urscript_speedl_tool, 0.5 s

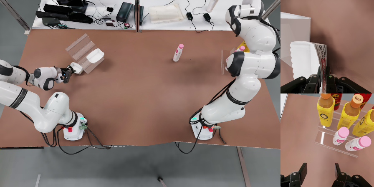R 757 870 841, 32 94 6, 16 1 -99, 59. L -614 1194 668, 33 80 50, -44 60 -67, 7. Camera 1213, 1 94 35, 100 -1 0

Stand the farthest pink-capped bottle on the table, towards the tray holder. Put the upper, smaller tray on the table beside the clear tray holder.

speedl(in_tool([0.274, 0.029, 0.071, 0.01, 0.05, -0.01]), a=5) # right
rq_move(78) # right
speedl(in_tool([-0.001, -0.001, 0.000, 0.00, 0.00, 0.00]), a=5) # left
rq_move(234) # left
